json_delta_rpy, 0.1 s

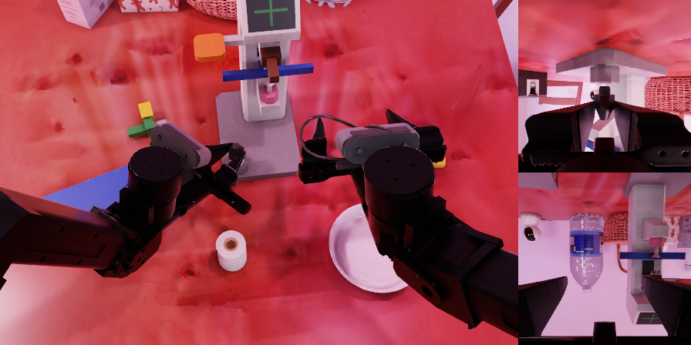R 365 -117 189, 95 14 -26, -15 99 0, 88. L 391 45 64, 74 -57 -34, 61 79 0, 23. Camera 0 0 711, 48 1 -88, 2 -100 0

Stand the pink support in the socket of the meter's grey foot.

{"right": {"position": {"x": 3.0, "y": 8.1, "z": -3.3}, "rotation": {"roll": 0.1, "pitch": -0.1, "yaw": -0.1}}, "left": {"position": {"x": -7.2, "y": 4.8, "z": -0.1}, "grip": 0.00}}
